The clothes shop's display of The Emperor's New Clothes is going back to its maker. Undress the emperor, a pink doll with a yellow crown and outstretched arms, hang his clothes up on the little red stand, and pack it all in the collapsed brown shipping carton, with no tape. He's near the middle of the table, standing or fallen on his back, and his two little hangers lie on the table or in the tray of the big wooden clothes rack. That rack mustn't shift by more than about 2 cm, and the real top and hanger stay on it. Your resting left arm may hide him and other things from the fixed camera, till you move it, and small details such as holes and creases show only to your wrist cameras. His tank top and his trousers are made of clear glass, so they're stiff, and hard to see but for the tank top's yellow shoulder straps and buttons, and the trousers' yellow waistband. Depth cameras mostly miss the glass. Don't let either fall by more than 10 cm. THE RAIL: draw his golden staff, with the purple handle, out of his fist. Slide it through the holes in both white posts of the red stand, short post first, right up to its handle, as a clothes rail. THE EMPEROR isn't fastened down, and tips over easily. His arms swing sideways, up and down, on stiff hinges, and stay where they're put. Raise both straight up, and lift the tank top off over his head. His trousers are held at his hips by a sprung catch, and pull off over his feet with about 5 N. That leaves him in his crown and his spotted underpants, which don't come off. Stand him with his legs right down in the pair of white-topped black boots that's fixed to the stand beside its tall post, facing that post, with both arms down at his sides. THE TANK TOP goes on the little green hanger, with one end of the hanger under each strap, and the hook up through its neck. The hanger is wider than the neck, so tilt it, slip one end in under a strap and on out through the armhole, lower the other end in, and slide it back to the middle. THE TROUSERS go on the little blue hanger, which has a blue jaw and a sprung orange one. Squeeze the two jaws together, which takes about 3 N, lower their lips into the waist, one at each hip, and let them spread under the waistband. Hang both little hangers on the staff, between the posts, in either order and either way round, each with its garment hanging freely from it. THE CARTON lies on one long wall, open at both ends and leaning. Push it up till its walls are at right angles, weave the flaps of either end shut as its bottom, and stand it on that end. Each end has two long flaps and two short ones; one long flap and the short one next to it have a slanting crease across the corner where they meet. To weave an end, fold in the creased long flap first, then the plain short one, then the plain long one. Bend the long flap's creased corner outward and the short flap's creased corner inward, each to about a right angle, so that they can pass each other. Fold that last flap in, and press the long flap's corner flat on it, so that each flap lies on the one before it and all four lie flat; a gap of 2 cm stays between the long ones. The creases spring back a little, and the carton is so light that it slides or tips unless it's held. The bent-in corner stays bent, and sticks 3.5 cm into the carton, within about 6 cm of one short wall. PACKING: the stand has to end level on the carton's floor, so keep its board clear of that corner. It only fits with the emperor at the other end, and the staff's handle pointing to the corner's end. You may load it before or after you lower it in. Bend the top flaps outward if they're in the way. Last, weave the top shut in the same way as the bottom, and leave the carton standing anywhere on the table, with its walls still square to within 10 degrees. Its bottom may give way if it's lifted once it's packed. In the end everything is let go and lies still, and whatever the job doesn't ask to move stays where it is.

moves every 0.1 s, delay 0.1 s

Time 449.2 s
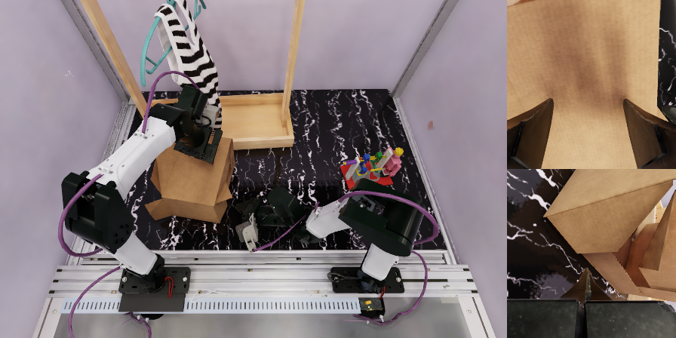C559 R485697336409538515476420555000 L459672369511591539594502467077

R500503499 L500506490495501500500
R500504499 L500506490495501500500
R500504499 L500506490495501500500
R500504499 L500506490495501500500
R500504499 L500506490495501500500
R500504499 L500506490495501500500
R500504499 L500506490495501500500
R500504499 L500506490495501500500
R500504499 L500506490495501500500
R501504499 L500506490495501500500
R501504499 L500506490495501500500
R501504499 L500506490495501500500
R501504499 L500506490495501500500
R501504499 L500506490495501500500
R501504499 L500506490495501500500
R501504499 L500506490495501500500
R501504499 L500506490495501500500
R501504499 L500506490495501500500
R501504499 L500506490495501500500
R501504499 L500506490495501500500
R501504500 L500506490495501500500
R501504499 L500506490495501500500
R502496501500501502500 L500506490495501500500
R504489503500502504500 L500506490495501500500
R509468508501503510500 L500506490495501500500
R513446513503505517500 L500506490495501500500
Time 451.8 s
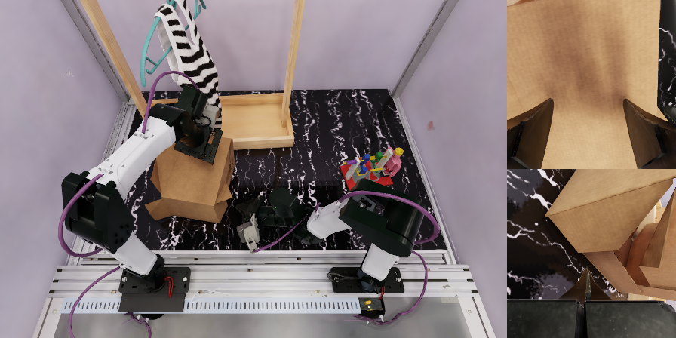C559 R485697336409538515476420555000 L459672369511591539594502467077

R508432516505506521500 L500506490495501500500
R499428515506506522500 L500506490495501500500
R486452511504503515500 L500506490495501500500
R478474509501502509500 L500506490495501500500
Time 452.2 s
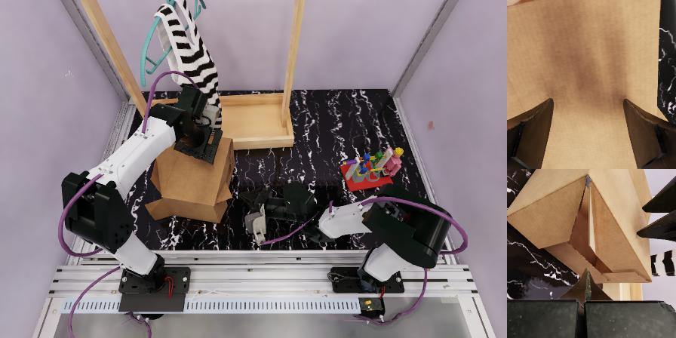C559 R488681340405522521493416553000 L459672369511591539594502467077

R476484509501502505500 L500506490495501500500
R477487509501502504500 L500506490495501500500
R485490506501502503500 L500506490495501500500
R490489505501502503500 L500506490495501500500
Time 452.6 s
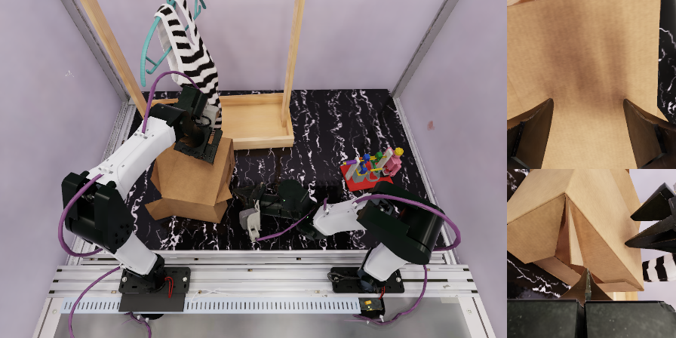C559 R484679341404518521496416553000 L459672369511591539594502467077

R492493503501502503500 L500506490495501500500
R492496501501502503500 L500506490495501500500
R491501499501502503500 L500506490495501500500
R492504497501502502500 L500506490495501500500
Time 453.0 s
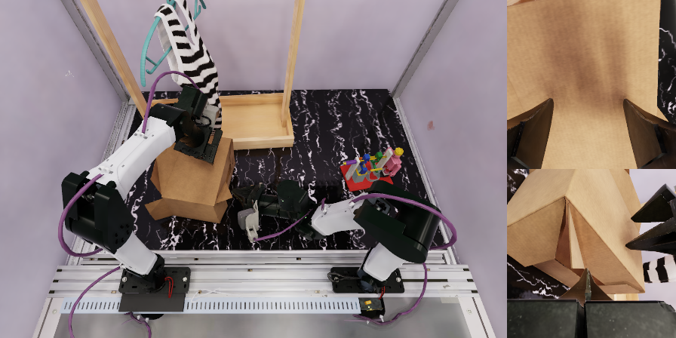C559 R483679341404518521496416554000 L459672369511591539594502467077

R493506497501502502500 L500506490495501500500
R493507495501502502500 L500506490495501500500
R491507493501501503500 L500506490495501500500
R489507493501501503500 L500506490495501500500
